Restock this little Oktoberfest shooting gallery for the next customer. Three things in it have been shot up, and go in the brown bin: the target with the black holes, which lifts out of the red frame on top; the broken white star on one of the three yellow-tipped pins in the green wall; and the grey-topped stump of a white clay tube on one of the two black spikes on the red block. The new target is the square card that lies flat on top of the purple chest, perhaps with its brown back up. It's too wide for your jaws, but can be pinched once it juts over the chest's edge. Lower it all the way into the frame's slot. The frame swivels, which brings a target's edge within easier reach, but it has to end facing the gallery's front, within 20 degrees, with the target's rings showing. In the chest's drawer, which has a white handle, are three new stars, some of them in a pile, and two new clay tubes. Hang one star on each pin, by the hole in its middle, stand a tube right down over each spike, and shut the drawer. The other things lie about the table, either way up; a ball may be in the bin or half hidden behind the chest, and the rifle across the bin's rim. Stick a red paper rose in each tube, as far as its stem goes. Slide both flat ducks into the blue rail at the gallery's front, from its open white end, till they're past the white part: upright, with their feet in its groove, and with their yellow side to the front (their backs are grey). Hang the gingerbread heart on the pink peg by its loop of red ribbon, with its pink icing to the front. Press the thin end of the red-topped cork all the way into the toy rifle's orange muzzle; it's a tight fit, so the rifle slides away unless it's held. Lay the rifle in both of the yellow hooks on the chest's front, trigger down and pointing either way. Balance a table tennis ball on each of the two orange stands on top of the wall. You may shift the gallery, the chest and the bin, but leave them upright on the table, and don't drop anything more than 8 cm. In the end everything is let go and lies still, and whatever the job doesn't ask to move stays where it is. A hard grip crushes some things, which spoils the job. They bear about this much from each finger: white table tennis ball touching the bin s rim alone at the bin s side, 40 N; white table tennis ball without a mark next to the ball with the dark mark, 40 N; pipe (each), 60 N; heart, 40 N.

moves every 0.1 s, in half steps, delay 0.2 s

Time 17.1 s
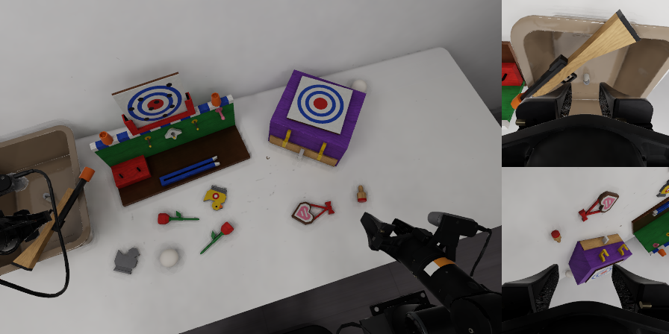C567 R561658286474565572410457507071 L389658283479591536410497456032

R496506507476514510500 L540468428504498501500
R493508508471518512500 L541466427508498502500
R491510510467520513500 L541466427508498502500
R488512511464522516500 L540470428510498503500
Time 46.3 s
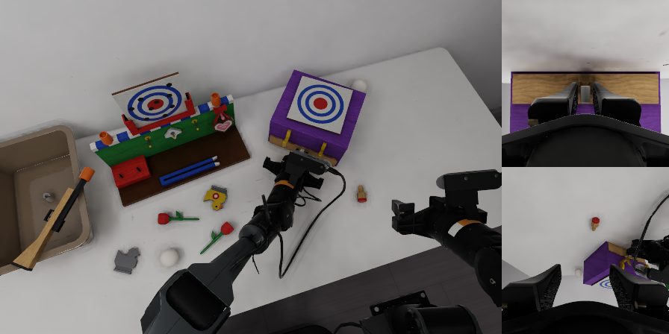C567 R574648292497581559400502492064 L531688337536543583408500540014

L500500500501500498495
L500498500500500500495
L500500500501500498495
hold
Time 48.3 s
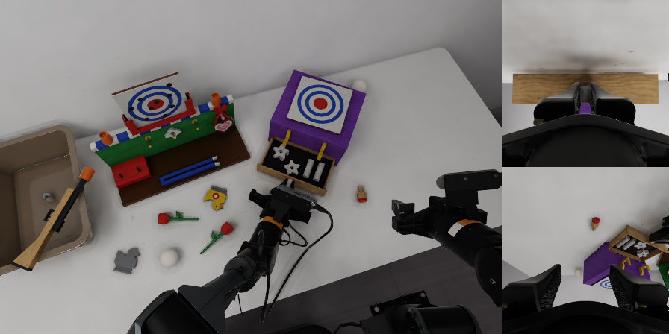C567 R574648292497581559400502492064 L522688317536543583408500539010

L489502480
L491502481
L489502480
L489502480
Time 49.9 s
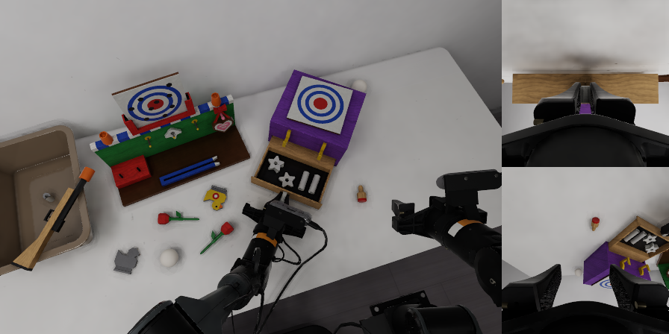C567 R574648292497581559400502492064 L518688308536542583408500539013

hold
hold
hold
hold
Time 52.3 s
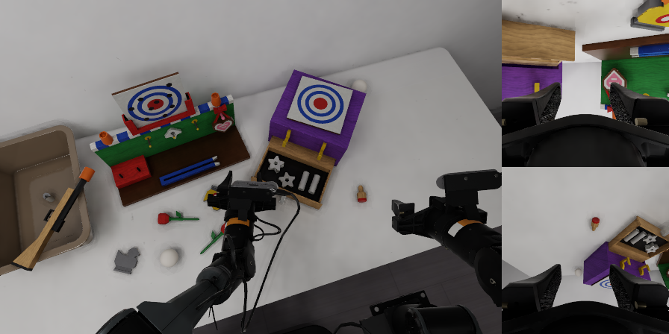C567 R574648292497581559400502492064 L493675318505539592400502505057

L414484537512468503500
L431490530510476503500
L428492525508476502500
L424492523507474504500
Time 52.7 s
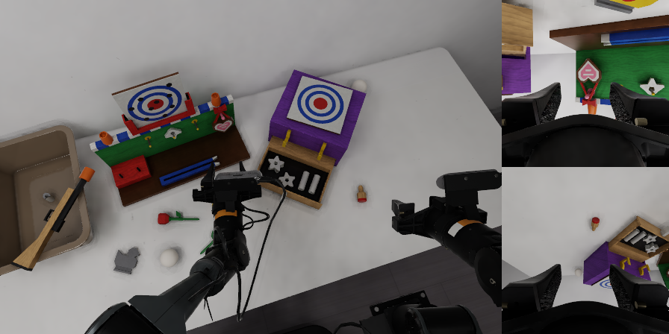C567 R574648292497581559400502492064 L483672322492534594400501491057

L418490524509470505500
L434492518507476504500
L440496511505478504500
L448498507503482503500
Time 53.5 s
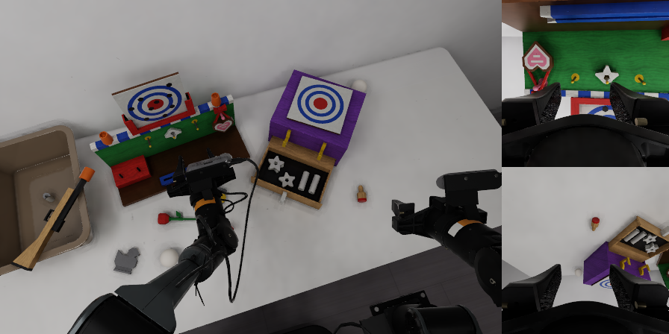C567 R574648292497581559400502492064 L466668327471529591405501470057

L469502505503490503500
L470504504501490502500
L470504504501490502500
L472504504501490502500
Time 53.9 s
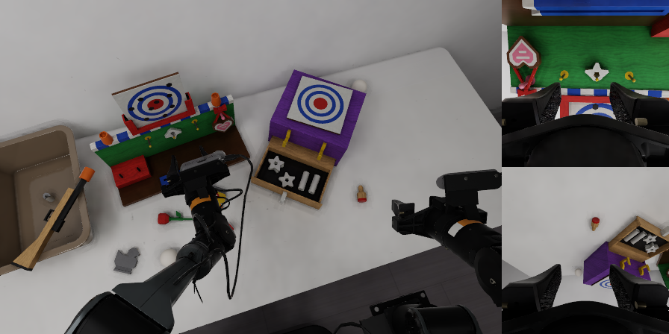C567 R574648292497581559400502492064 L462667327467527590406502465057

L478504504501494502500
L484504504
L487506502
L489506503
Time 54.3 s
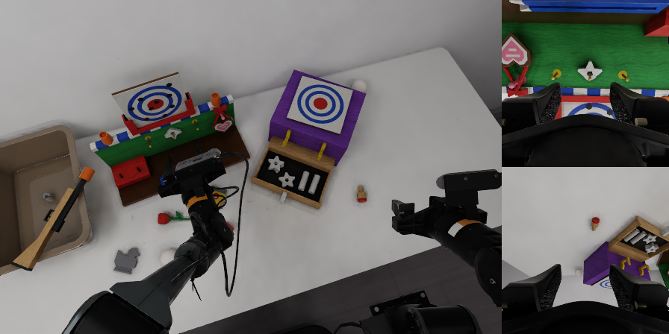C567 R574648292497581559400502492064 L460667327464527589407502462057

L489506503
L489506503
L491506502
L495504503
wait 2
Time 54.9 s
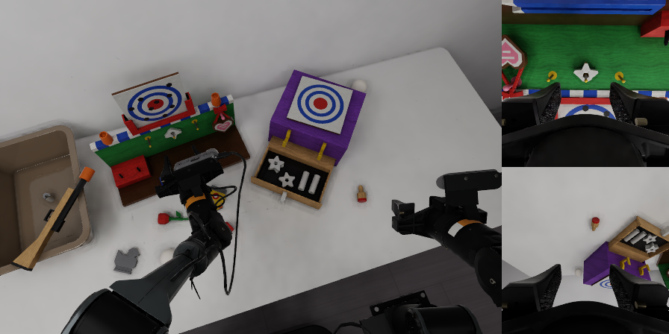C567 R574648292497581559400502492064 L458668327463527589408501461057

hold
hold
hold
hold
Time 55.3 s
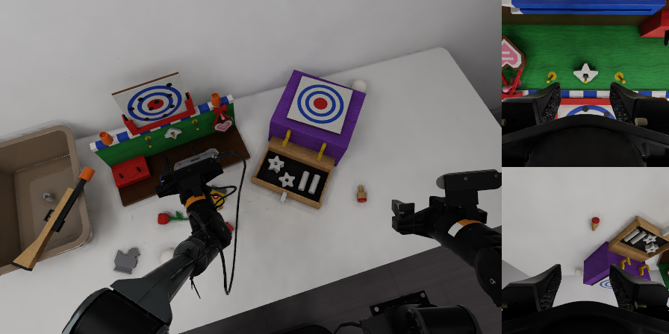C567 R574648292497581559400502492064 L458668327463527589408501461057

L489506524
L481512542
L482512540
L485516537
L492516535
L492516533
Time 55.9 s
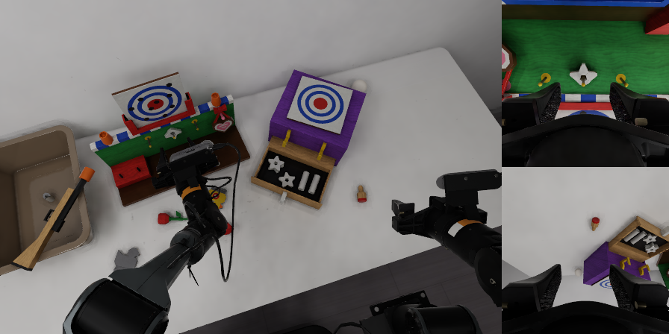C567 R574648292497581559400502492064 L455668333461525589408501460057

L493514529498502501500
L496510520
L497508516
L500508515
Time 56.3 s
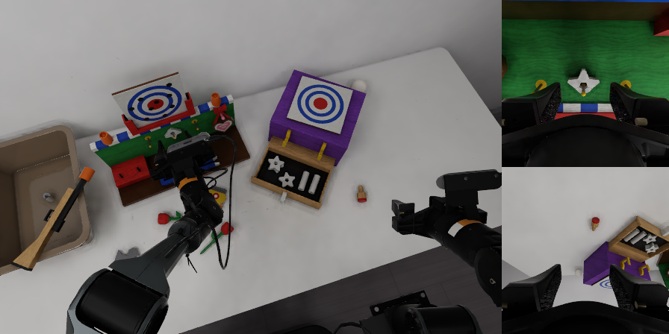C567 R574648292497581559400502492064 L453670338461525589408501460057

L499510516
L497510516
L497510516
L499508510
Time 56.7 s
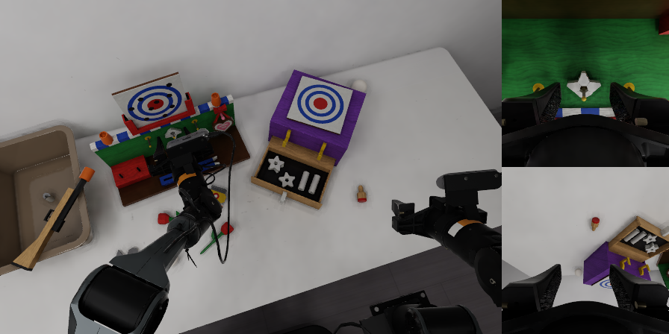C567 R574648292497581559400502492064 L452671341461525589408500460057

L502506507
L505506504
L506506502
L504506499
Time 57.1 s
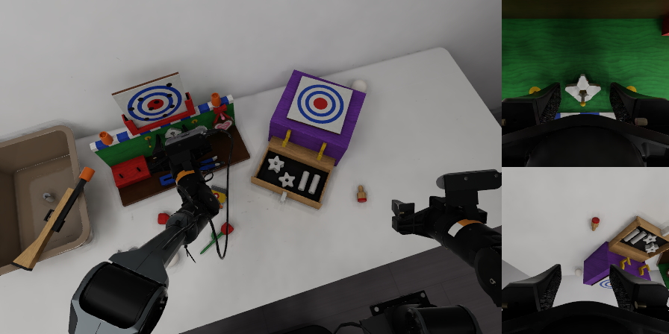C567 R574648292497581559400502492064 L451671343461525589408500460057

L504506499
L504504499
hold
hold
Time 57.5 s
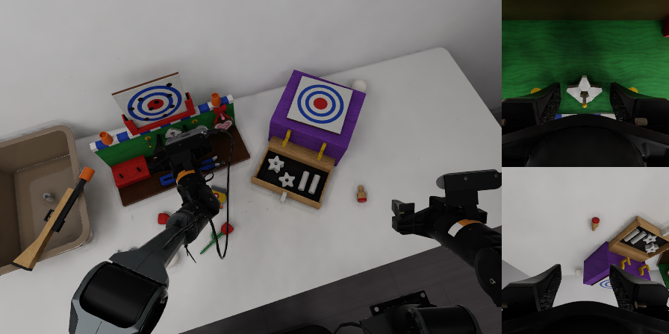C567 R574648292497581559400502492064 L451672343462525589408500461057

L500500500498500499492
L500500500500500500492
L500500500501500498485
L498498499501498498485
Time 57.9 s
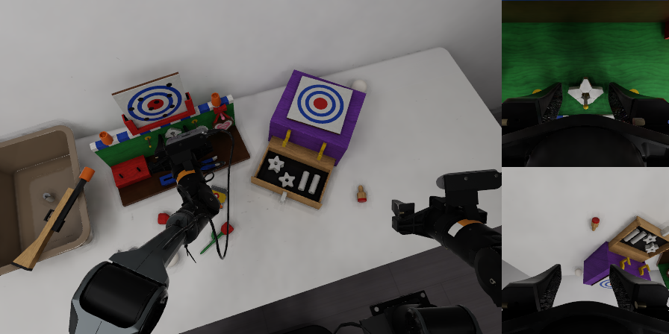C567 R574648292497581559400502492064 L451672343462526589408500461054

L498498499501498498485
L500498500500498500485
L500498500500498500492
L500498500500500500492
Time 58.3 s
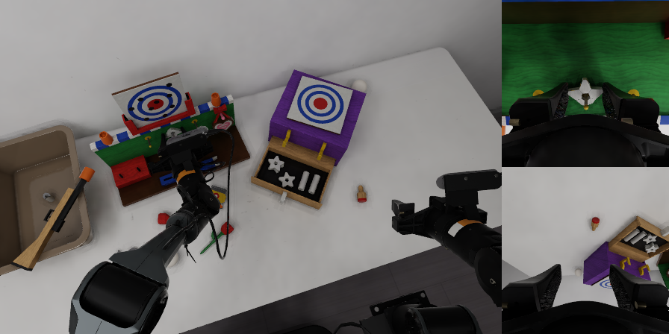C567 R574648292497581559400502492064 L451672343462526589408500461039

L500498500501500498492
hold
hold
hold
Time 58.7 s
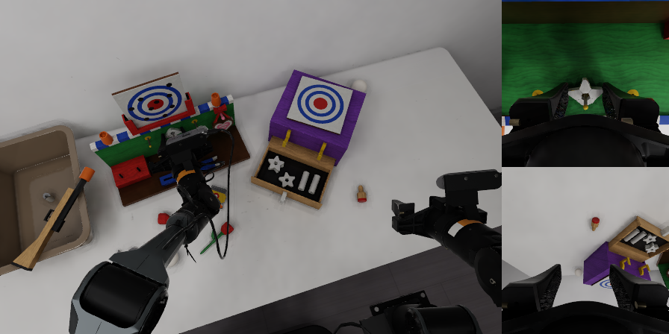C567 R574648292497581559400502492064 L451672343462527589408500461039

L508492486
L517486470
L520478447500500500490
L521476429
L488470434498500506490
L455466447497500510490
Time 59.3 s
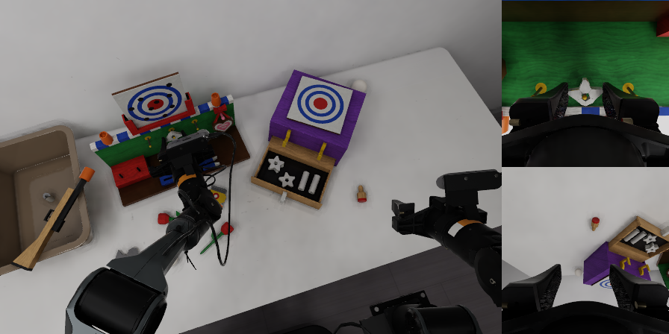C567 R574648292497581559400502492064 L453670338462527589408500461039

L437464460497500512490
L424466467497500512490
L422468468495502509490
L421472470493504508490
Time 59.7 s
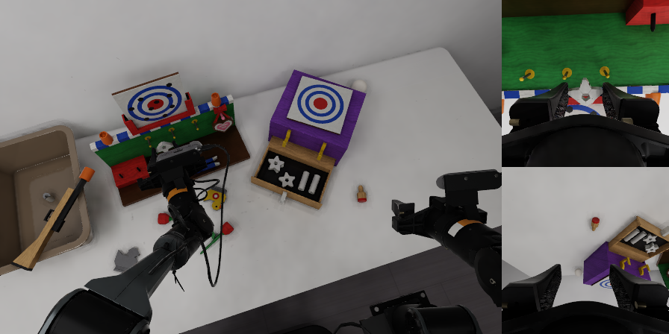C567 R574648292497581559400502492064 L448665329461528588408496461039

L421476470494504507490
L421478472493502504490
L423480471493502504490
L422484475494502500490
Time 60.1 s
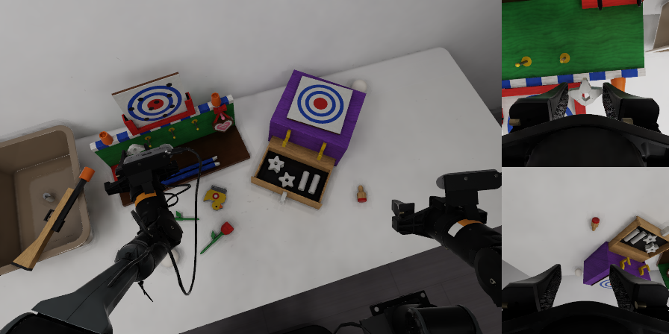C567 R574648292497581559400502492064 L434659325461528587408491462040

L419486476492502498490
L417488477493502496490
L417494484492502493490
L417500490490502491490
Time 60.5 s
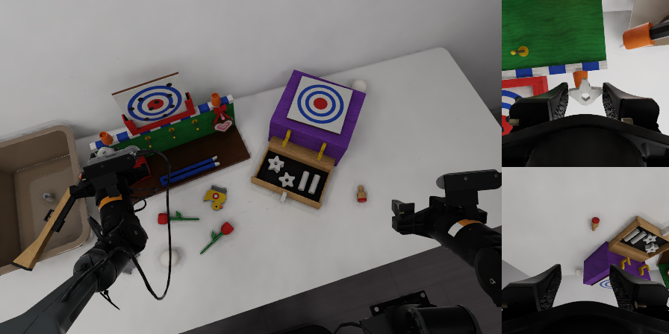C567 R574648292497581559400502492064 L422656322460531587408490462040

L419504493488502490490
L418508503485500487490
L419506513486500485490
L419508520486500483490
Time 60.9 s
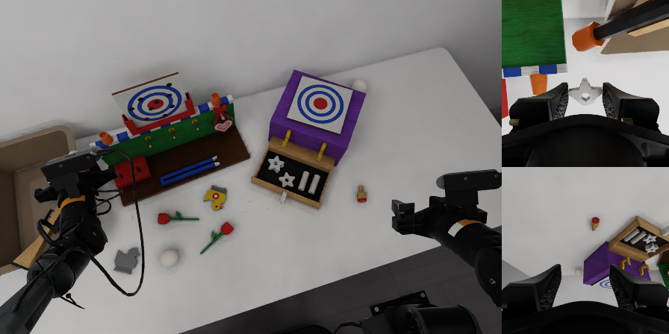C567 R574648292497581559400502492064 L405655319462538584408493462039

L421524520482498484490
L423542519476496482490
L426548518474496484490
L429556514472496483490
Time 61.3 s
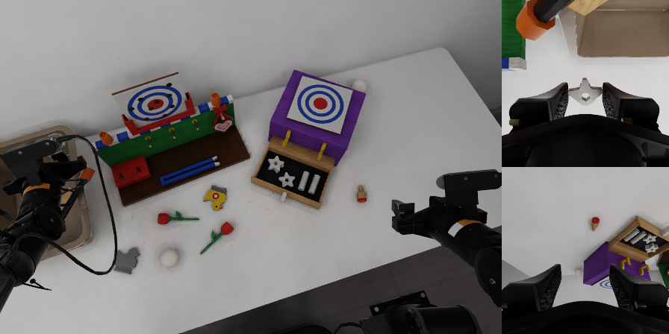C567 R574648292497581559400502492064 L391656323465548581408499460039

L430560512471496485490
L435562510471496485490
L440570505471496485490
L446576501469496486490
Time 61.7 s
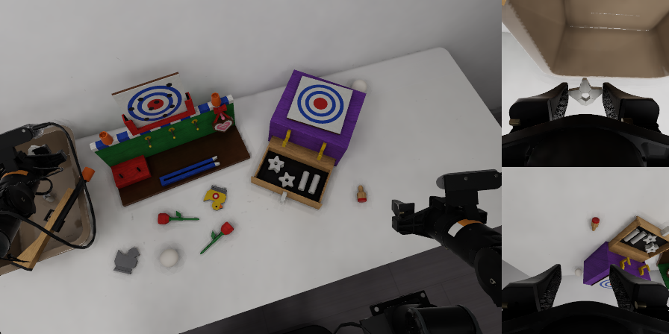C567 R574648292497581559400502492064 L381662325467560573409501458040

L453574497470496487490
L468572495478496491490
L479564494485498495490
L488554497490498497490
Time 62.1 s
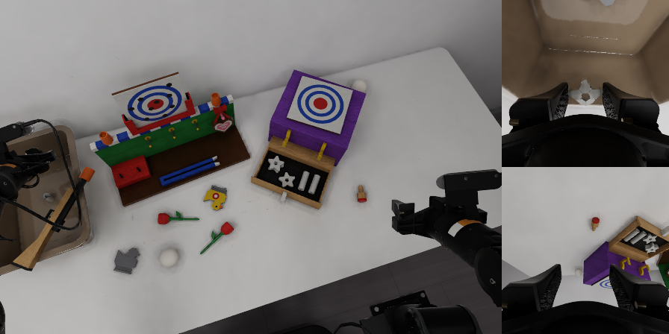C567 R574648292497581559400502492064 L371673326470573561410501456040

L490544499492500498490
L492530500
L492526498
L494524498
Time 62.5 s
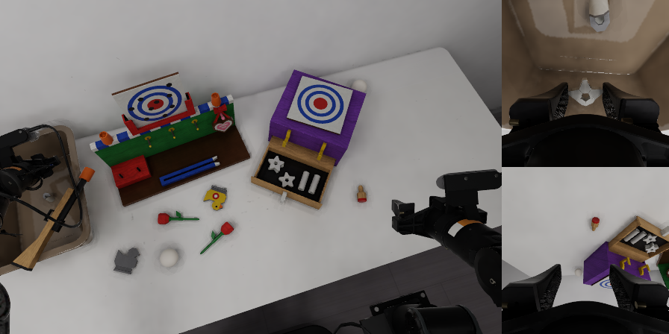C567 R574648292497581559400502492064 L369682326472578556411500455040

L496524501
L496524501
L495522503
L495522503
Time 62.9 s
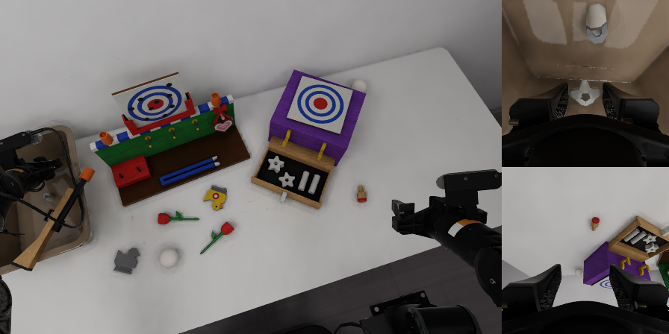C567 R574648292497581559400502492064 L369685325473579554411500455040

L498520501
L498514501
L498510501
L498508499
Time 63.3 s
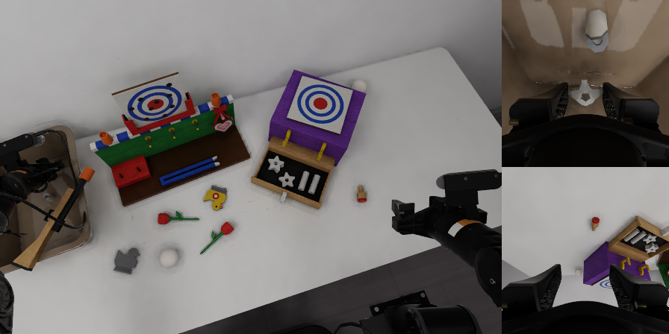C567 R574648292497581559400502492064 L368687326472579555411500455040

L498508499
L498508499
L498506499
L498506499
L499504498
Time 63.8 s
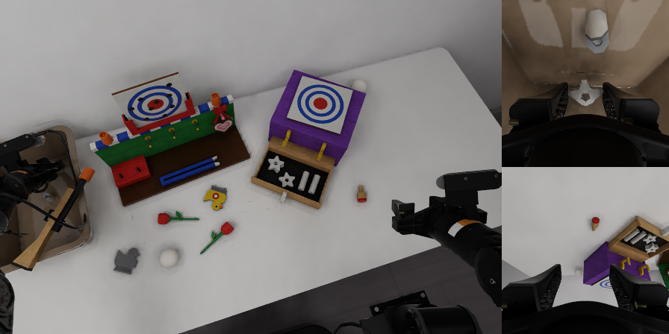C567 R574648292497581559400502492064 L368688326472579555411500455040

hold
hold
L501500498500500500517
L501500498500500500517
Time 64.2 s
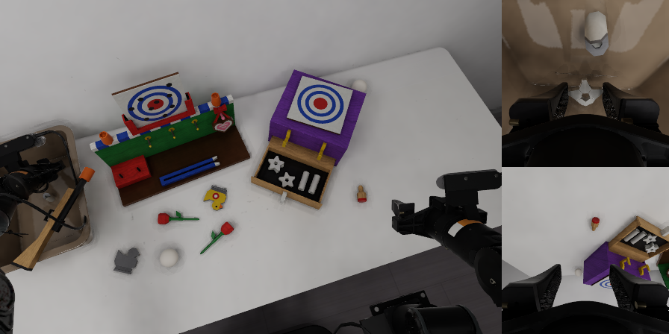C567 R574648292497581559400502492064 L368688326472579555411500455040

L501500498500500500511
L500500500
hold
hold
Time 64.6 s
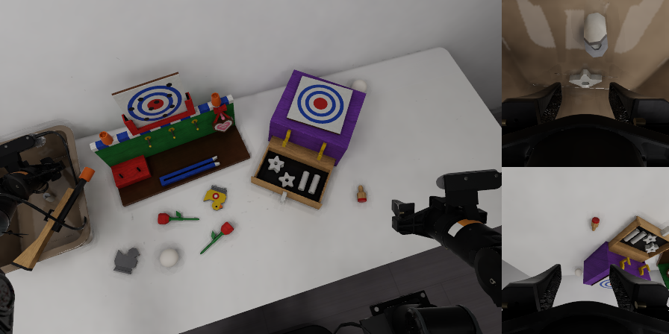C567 R574648292497581559400502492064 L368689326472579555411500455055

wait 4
R500500500500502500495 L508480486
R500500500500502500495 L514460473
R500500500500502500493 L519436464498498499500
R500500500501500498495 L519418464
L518428468
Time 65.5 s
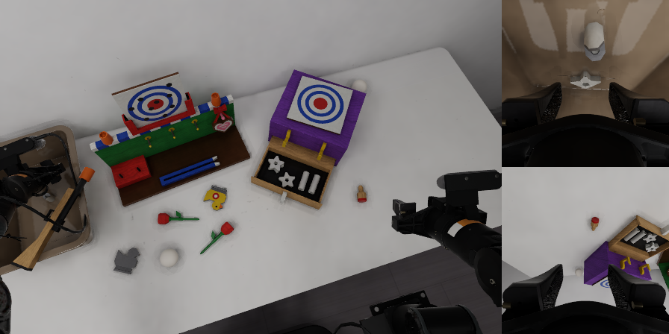C567 R574648292497581559400501493058 L370686323472579554411500455055

R489502509496496499500 L526442455497500497500
R479502521494494500500 L534454441493500494500
R470498531493492502500 L539456430492498493500
R477496527493494502500 L529470450493498494500
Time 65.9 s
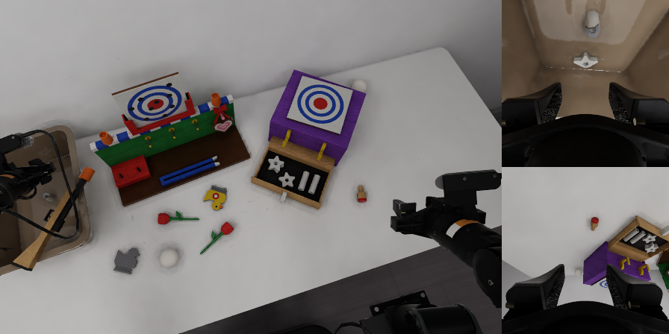C567 R573648292497581559400502492055 L372675319472579555411500454055

R469506526491494502500 L532470449493498496500
R457516525485492500500 L538470442493500496500
R446524528484490499500 L546468430493500496500
R462516522488492499500 L536476450495500496500
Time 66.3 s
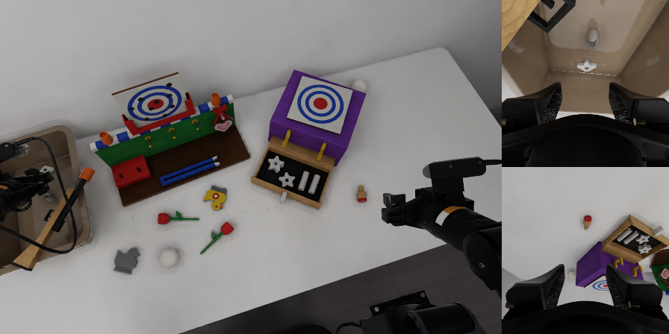C567 R569648295494583556401501488055 L377669310474581552412502453055

R459516527488492499500 L534476448495500496500
R449518533485488495500 L537476440493500496500
R436522539483486495500 L544472428493500496500
R454516530488490497500 L534480448495500496500
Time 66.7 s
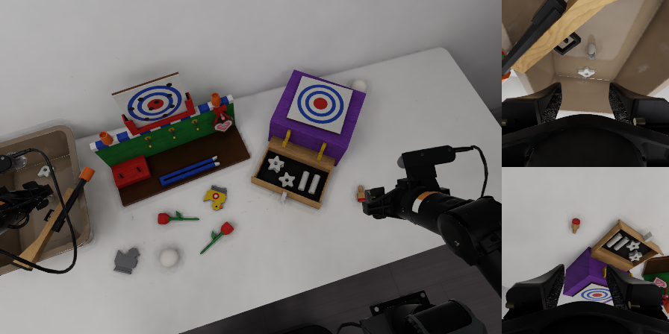C567 R561652299491588547402500481055 L382663299475583550412502452055

R452518529488492497500 L533482445
R446518534488492497500 L538482436495500496500
R436522541487490494500 L543478425493500496500
R454518530491492495500 L533484445495500496500
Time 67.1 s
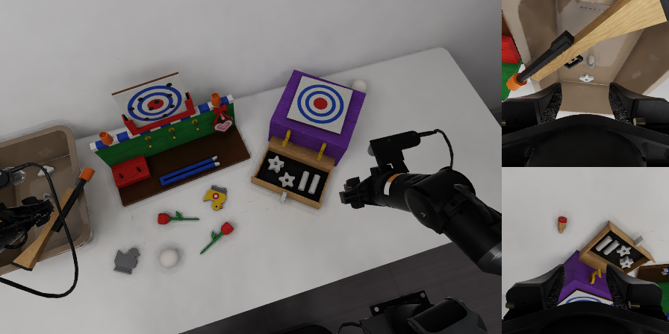C567 R552655304490592538403500475055 L388659290476584549413503452055

R454520528491492495500 L532486443
R449524531491492495500 L536486436
R437528536491492495500 L542482423
R455522526493494496500 L532488443
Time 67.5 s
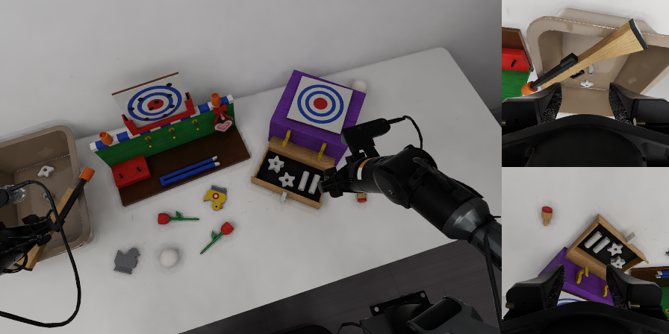C567 R544658309490594534405501470055 L393655280477585548413504451055

R455524526493494496500 L530486442
R449528531495494496500 L532484434498500501500
R437534536493494496500 L536480421
R455526524494496498500 L526486441
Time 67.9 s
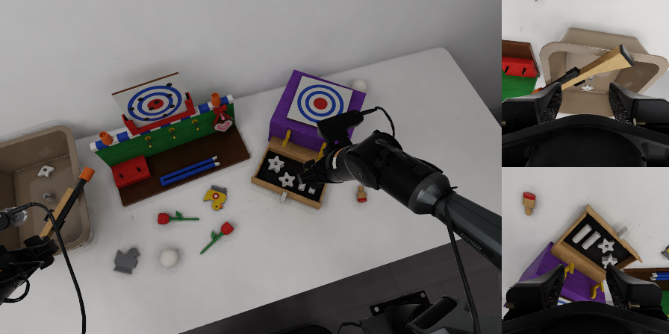C567 R536661314490595530406501467055 L398652272477584548413504452055

R455528526496496499500 L528484441499504504500
R452532528496496499500 L529478436502504509500
R443536531496496499500 L531474430503506511500
R453530526 L525480445502504509500
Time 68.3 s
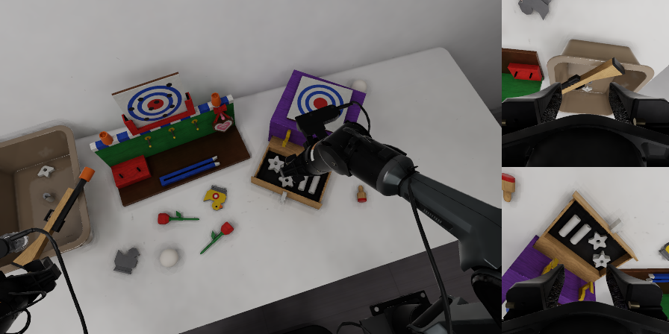C567 R527666319491596527407501464055 L403648261476583550412503452055

R465530521 L523494451500504506500
R476532518500498500500 L519502456
R480532517 L519508458499502504500
R483528516 L515506463
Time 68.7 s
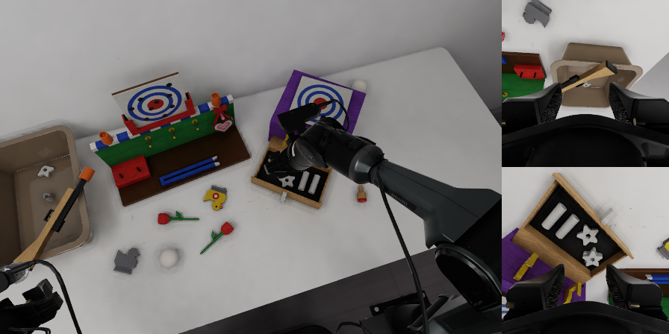C567 R521671323491596526407501462055 L407644252472580553411500454055

R483522514 L511506470
R486518511 L510506474
R486516511 L507506475497502503500
R487516509 L507506477
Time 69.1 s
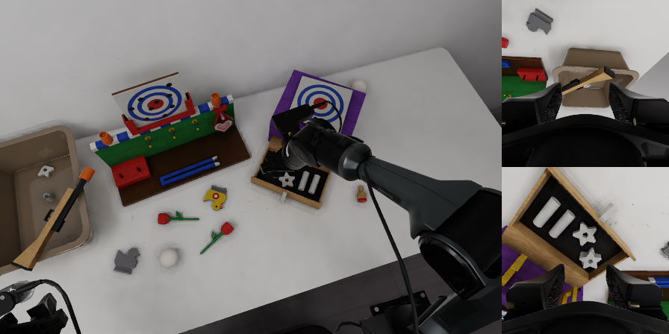C567 R519675325490596526408501462055 L409644247472579554411500454055

R487516509 L507506477
R489516507 L506506479
R492512506 L505506485
R494508505 L503506488
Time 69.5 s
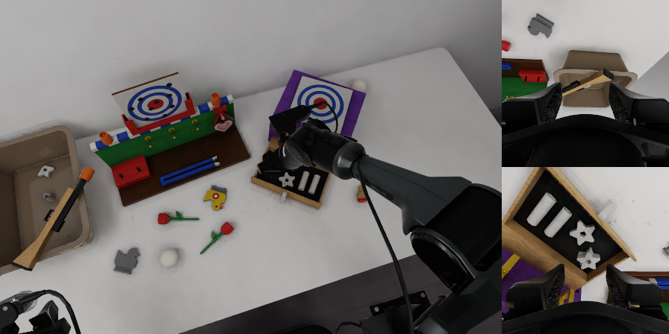C567 R517678326490596526408501462055 L411644244471578555411499455055

R494504505 L500506492
R494504505 L500506492
R497504503 L500506494
L500506494
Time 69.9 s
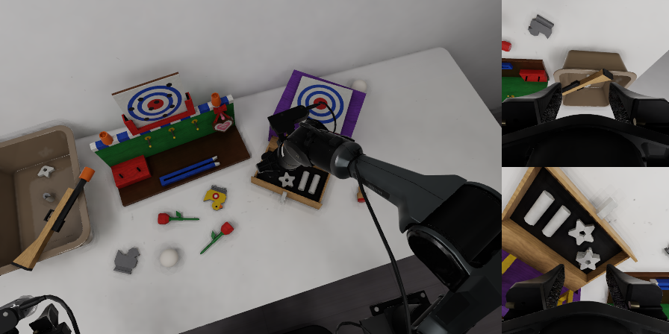C567 R517679326490596526408501462055 L411644243471578556411499455055

L502504494
L501502496
hold
hold
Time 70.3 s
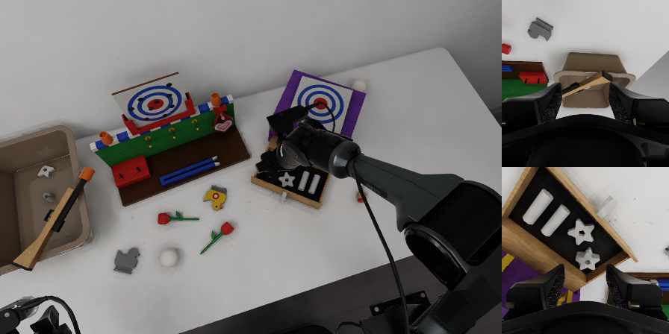C567 R516679327491596526408501462055 L411644243471579555411498455055

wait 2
R495516503499498502500
R492530506
R494532507
R496530505
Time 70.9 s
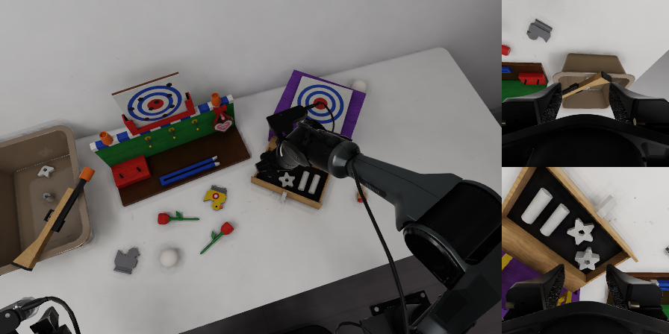C567 R516680327490596526408501461055 L411645242471579554411498455055

R500524506
R502522507
R505520506
R503512505
